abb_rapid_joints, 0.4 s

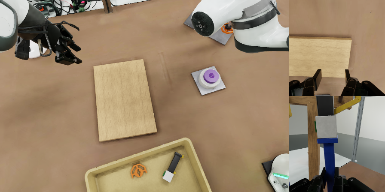R joints 43 13 -20 -119 -91 109 125, 666 -488 359, 63 -77 -12, -76 -64 12, 19. L joints -27 23 -2 -102 -26 131 -100, 577 146 211, -1 -37 -93, 100 -3 0, 50. Camera 156 3 778, 35 -8 -93, -24 -97 0
T_ROB_R: MoveAbsJ [43.2,13.1,-20.0,-118.9,-91.1,109.4,124.6], vmax, fine, tool0;
T_ROB_R: g_MoveTo 18.7;
T_ROB_L: MoveAbsJ [-27.4,22.8,-1.9,-102.5,-26.3,131.3,-99.7], vmax, fine, tool0;
T_ROB_L: g_MoveTo 50.0;

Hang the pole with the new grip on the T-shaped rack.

T_ROB_R: MoveAbsJ [40.6,16.0,-21.3,-117.3,-93.3,113.1,126.2], vmax, fine, tool0;
T_ROB_R: g_MoveTo 0.0;
T_ROB_L: g_MoveTo 49.6;
